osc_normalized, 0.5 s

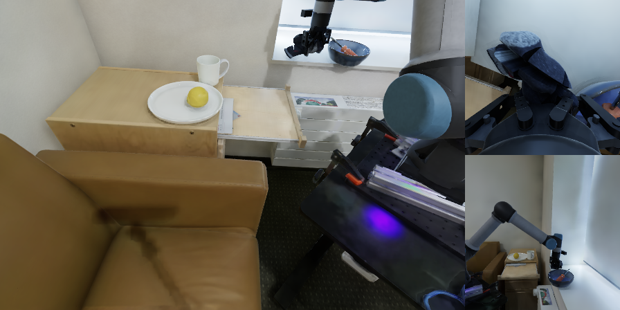R 593 -368 119, -9 4 -100, -35 -94 0, 60. Camera 108 636 503, 47 -51 -72, -69 -72 6

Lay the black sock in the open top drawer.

[-0.089, 0.087, 0.040, 0.000, 0.000, 0.000, -0.41]
